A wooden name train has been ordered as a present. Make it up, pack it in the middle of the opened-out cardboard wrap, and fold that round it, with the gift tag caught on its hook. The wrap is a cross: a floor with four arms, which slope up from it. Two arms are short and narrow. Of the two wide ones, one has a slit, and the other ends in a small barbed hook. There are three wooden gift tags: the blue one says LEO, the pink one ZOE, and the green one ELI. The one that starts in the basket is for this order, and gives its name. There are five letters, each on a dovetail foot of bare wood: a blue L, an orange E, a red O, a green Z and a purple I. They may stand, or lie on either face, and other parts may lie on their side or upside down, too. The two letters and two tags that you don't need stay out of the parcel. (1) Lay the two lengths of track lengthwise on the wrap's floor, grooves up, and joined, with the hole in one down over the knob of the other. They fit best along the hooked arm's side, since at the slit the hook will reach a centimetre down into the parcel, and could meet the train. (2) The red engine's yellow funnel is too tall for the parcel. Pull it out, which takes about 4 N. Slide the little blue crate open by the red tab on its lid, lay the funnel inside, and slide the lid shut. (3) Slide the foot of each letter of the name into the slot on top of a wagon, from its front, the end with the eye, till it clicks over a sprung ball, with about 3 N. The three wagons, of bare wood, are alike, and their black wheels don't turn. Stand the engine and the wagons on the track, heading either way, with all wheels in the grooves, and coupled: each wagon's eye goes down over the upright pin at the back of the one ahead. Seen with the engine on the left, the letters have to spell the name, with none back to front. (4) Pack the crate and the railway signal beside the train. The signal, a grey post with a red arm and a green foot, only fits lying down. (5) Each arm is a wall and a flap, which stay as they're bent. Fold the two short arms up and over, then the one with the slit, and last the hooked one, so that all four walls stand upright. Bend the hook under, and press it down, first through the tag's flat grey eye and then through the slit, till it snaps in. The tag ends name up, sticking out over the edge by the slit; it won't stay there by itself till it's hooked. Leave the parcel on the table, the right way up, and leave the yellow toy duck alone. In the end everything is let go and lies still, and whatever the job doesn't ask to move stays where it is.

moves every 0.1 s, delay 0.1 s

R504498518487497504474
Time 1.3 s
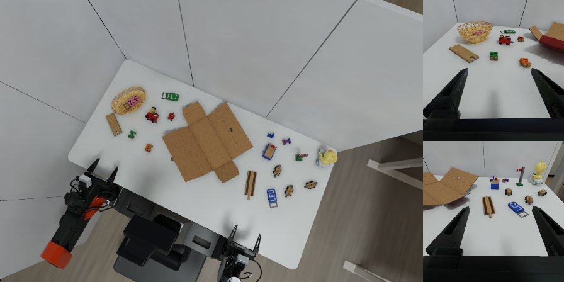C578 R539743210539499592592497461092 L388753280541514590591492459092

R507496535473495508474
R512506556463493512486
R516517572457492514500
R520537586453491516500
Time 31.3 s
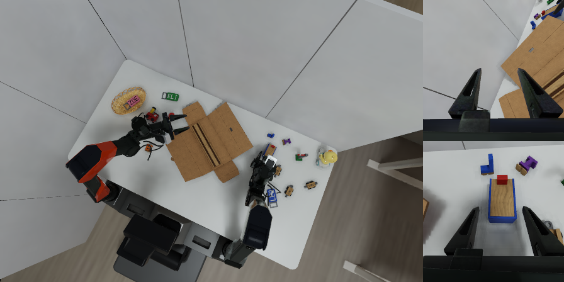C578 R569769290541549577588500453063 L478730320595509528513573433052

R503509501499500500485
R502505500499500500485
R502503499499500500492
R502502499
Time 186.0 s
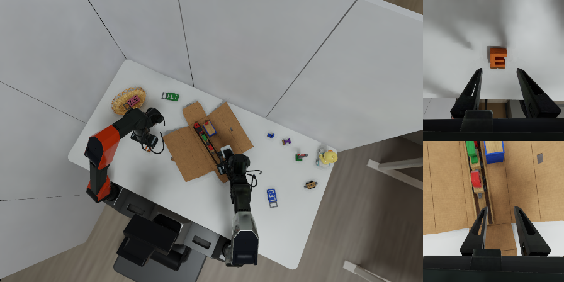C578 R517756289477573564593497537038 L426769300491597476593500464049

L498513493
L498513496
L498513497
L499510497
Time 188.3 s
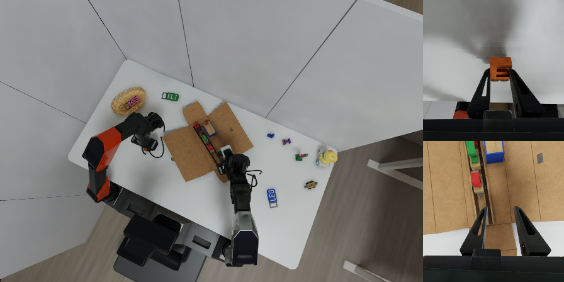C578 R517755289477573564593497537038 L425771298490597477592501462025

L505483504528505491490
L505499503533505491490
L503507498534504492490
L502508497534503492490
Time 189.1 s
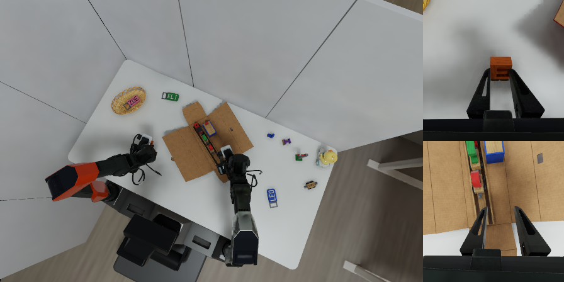C578 R517755289477573564593497537038 L429768303512577563593513466025

L503499497525494488490
L503500497522494488490
L503502498520494489490
L502502498518493489490
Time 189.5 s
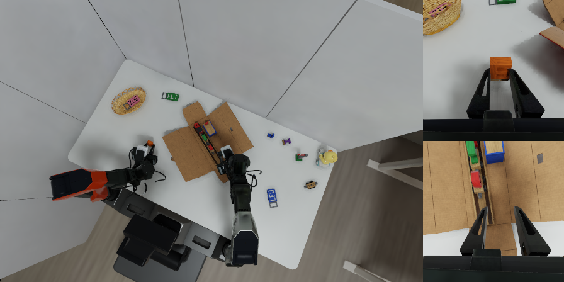C578 R517755289477573564593497537038 L431765303516546587598505479025

L502504498514493492490
L502507499511493495490
L502510499507496500490
L500514498503498505490
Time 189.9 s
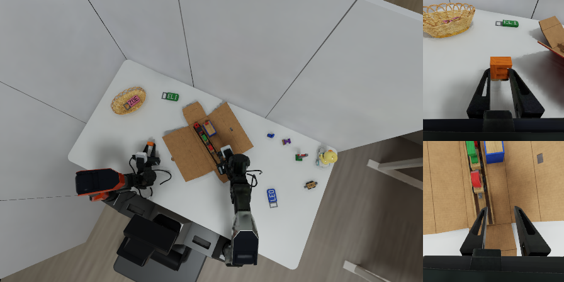C578 R517755289477573564593497537038 L431766304511526596599496489025

L499509499501499503490
L500503500
L500500500
hold
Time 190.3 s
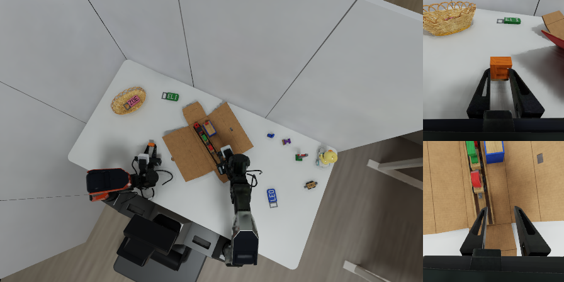C578 R517755289477573564593497537038 L431768303509525596600499491025

hold
L499507500
L499514501
L499516501
L498513501
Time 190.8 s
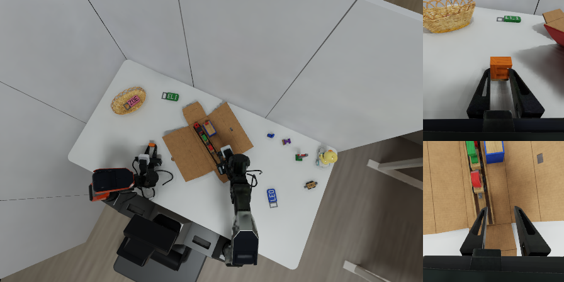C578 R517755289477573564593497537038 L431771303509524597600499491025

L499508501
L499506500
L500503500499500501514
L500502500499500501506
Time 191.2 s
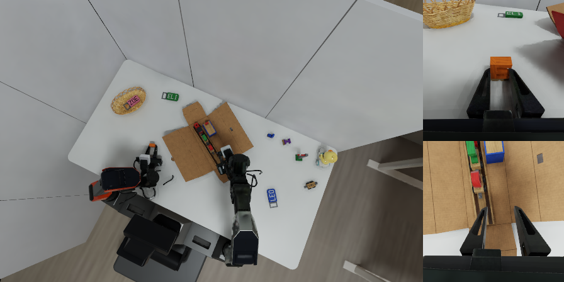C578 R517755289477573564593497537038 L431774303509524597600500491027

hold
hold
hold
hold
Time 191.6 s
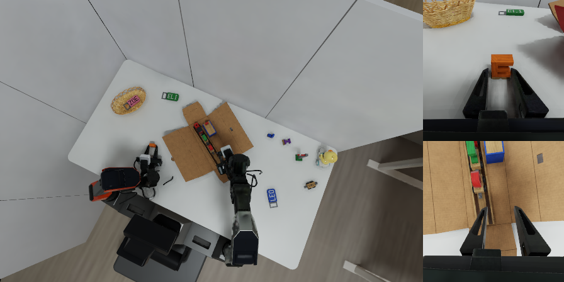C578 R517755289477573564593497537038 L431775303509525596600501491031

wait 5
R528504491499513500515 L500492493
R556508482498526500515 L501484487501500499500
R573509474498533499508 L502476483
R574506473499533499500 L501478483
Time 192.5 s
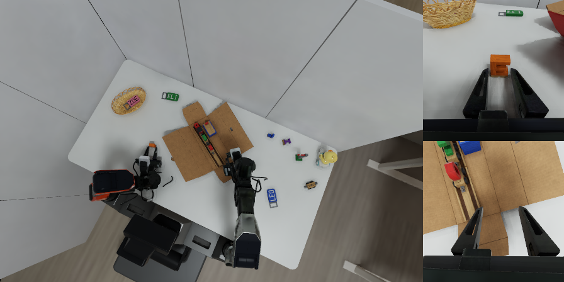C578 R529758285491575565599498516052 L430772300508526596600501491031

R573505472500533500500 L501477489495500489507
R573506472501534500500 L501476495489499480507
R574508471500534500500 L499481502481496473500
R573510470500533500500 L497489506475494471500
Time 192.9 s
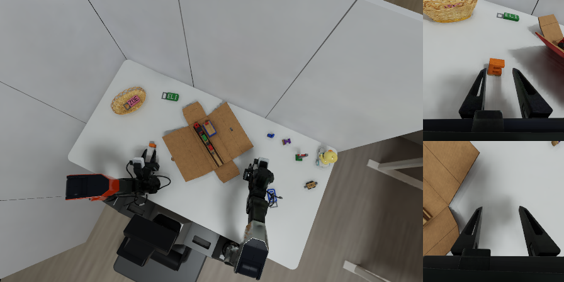C578 R561761274524575561594498465053 L431765296514539591597475495037

R575508471501533499500 L495493508472491472500
R574508471501534499500 L495495509471489473500
R574509471501534499500 L495495510470487475500
R574509472501533499500 L494494510470485476500
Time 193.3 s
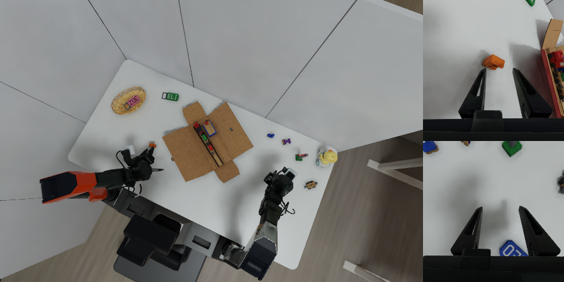C578 R585762265548573549572499431053 L430765298523565572582447522037

R567510473501530499500 L495493510470483478500
R560511474501527499500 L495494510469483480500
R542511481500520500500 L495494510469482482500
R528510487499513500500 L494493511469480483500
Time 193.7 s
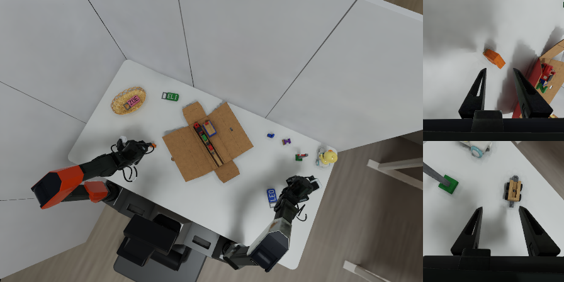C578 R609763256565570529540501408053 L429763299534584542554446564037

R514508494499506501500 L495494510468480485500
R506505497 L495495510468479486500
R501503498 L496498509471481490500
R501501498 L496502508473484493500
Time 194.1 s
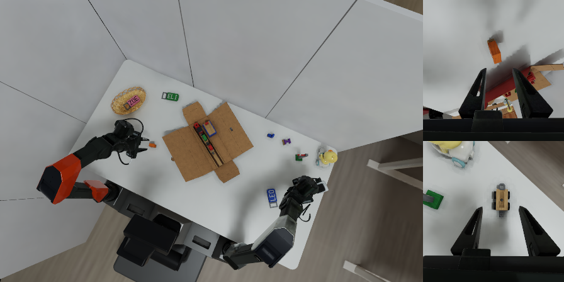C578 R615765254567570524533500406053 L428761301546588513522475594037

R501501498 L499508505480490497500
R500501498 L499512504487494500500
L500508501493498501500
L500503501
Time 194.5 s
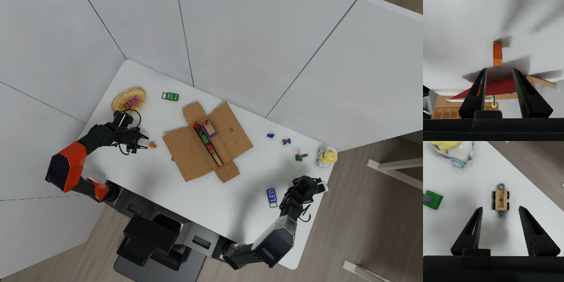C578 R615765254567570524533501406053 L428764303549587496508500600037

L500501500
hold
hold
R502510499 L500509498500502500500
R504519499 L500516497500504500500
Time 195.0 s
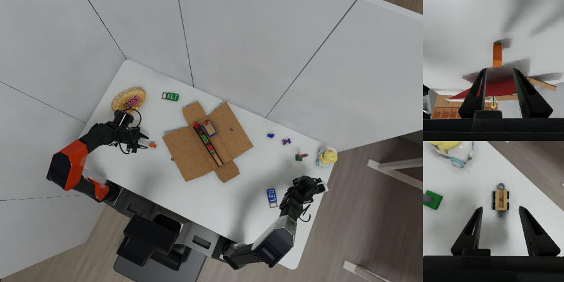C578 R615765254567570524533501405053 L428764303550587496508500600037

R505524499 L501519496499503501500
R506524501 L502518496
R505518502 L503516497
R503514501 L504515498
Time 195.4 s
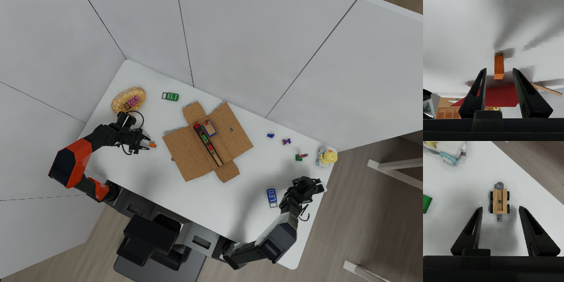C578 R617772254567570523532501405053 L428770302549587495511500599037

R501508500 L503512498
R501504500 L502509498
L501505499
L500502499
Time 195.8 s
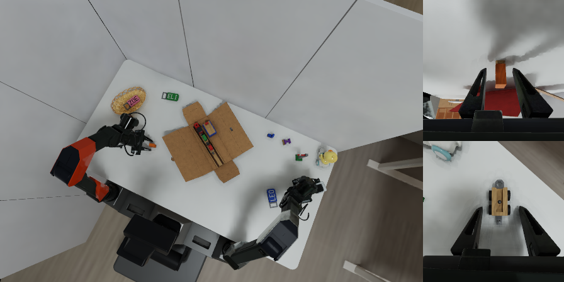C578 R618775253567571523532500405053 L429773302550587494511500599037

hold
hold
hold
hold
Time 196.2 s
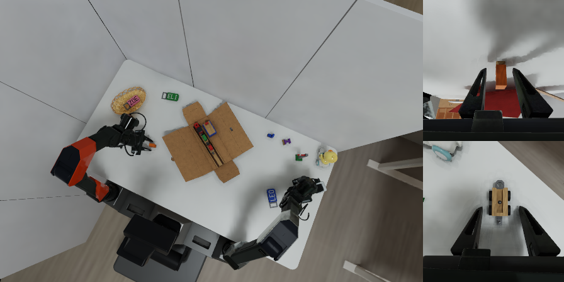C578 R618775254567571523532500405053 L429774302549587494511501599037

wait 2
R500499501 L499500501
R500497502 L499499502
R500498502500500500465 L499499502501500500469
R500498502500500500465 L499499501501500500469
R499499501500500500479 L499499501500500500482
R500499501500500500489 L500499501500500500493
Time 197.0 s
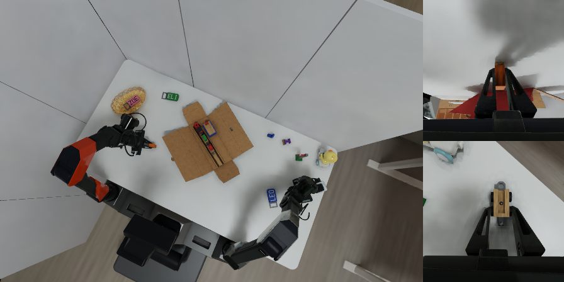C578 R618774254567571523532500405029 L429774302549587494511500599013

R500499501500500500489 L500500501500500500493
R499499501500500500489 L500499501500500500493
hold
hold
hold
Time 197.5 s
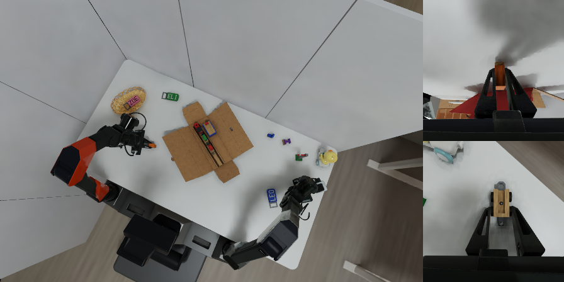C578 R618774254567571523532500405029 L429774302549587494511500599013

hold
R497486499 L498487500
R495473498 L496475501
R480463506501491497490 L504457501506503497490
R467457516501483494490 L513444500510507495490
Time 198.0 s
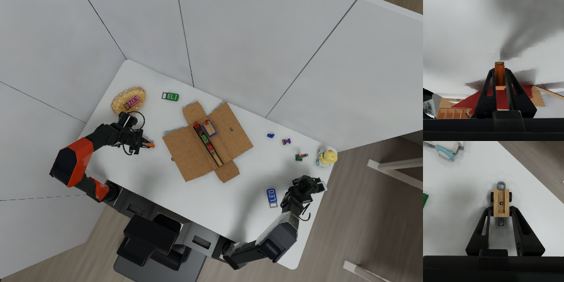C578 R616770254565572523534499406029 L428768302548587493512501599013

R450464524501475492490 L531447507517513493490
R442470530501470491490 L545456515522516492490
R438476532501468490490 L554469520522517493490
R438477533501468489490 L558478523521516494490
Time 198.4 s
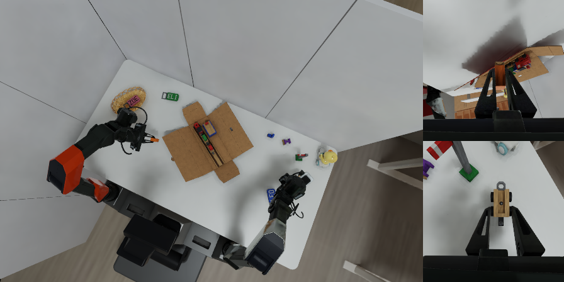C578 R598760263560567544564492424029 L441748306556583505528475593013

R437480532501469489490 L561488524520515494490
R437482532501469489490 L563492523520514494490
R436484532501469488490 L563497520520513495490
R436486531501469488490 L564500517519512495490
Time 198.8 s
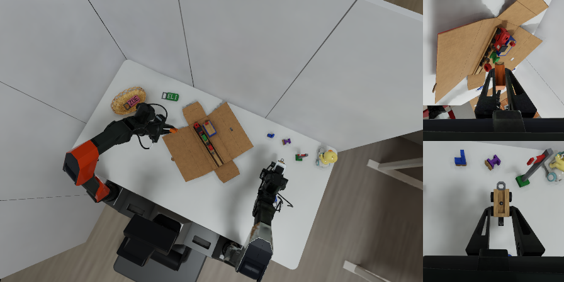C578 R571752277544557569590477463029 L467743317565574518543444571013

R436489532502469488490 L557502511516510496490
R436490533502469488490 L550504508514509496490
R436494532502470487490 L533503502510506497490
R436495532503470487490 L519503498507503498490
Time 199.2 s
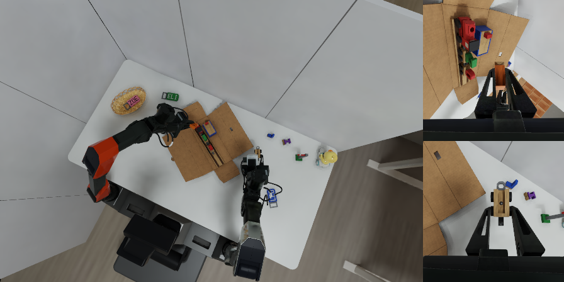C578 R550748288524550583592461497029 L484743321571567524547430554013

R436498532503470487490 L509502497503502500490
R437500533503471487490 L504500497
R437503533504472487490 L501500499
R437505532505472487490
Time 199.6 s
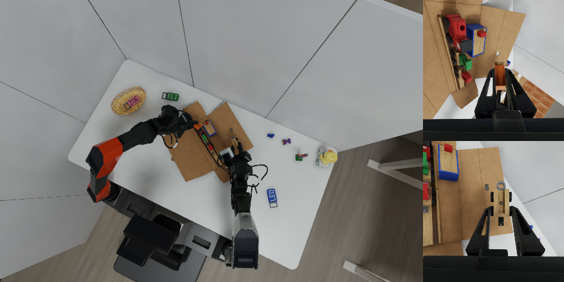C578 R526745300497543590576443530029 L487743321572565525548428550013

R443509528504475488490
R451512525503479490490
R466512517502486493490
R477512511501491496490
